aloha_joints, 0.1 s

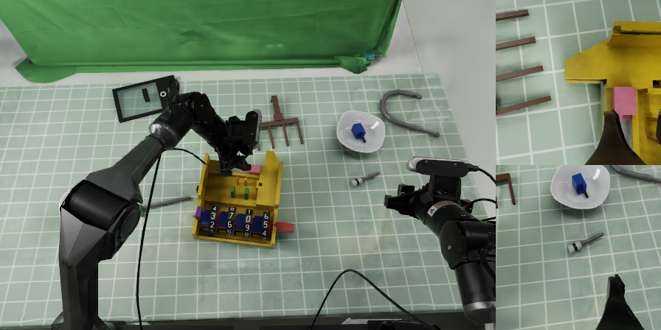R joints -7 55 -41 0 41 0, 262 -325 204, 63 -7 -77, -7 -100 4, 40. L joints -25 124 -103 -32 65 84, 387 -1 94, -5 -51 -86, -99 11 0, 35. Camera -1 -1 860, 44 0 -90, 0 -100 0
[-0.432, 2.161, -1.793, -0.555, 1.131, 1.467, 0.35, -0.120, 0.957, -0.724, -0.004, 0.724, -0.001, 0.40]

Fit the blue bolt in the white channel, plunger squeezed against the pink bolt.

[-0.431, 2.166, -1.809, -0.543, 1.152, 1.460, 0.35, -0.120, 0.957, -0.724, -0.004, 0.724, -0.001, 0.40]
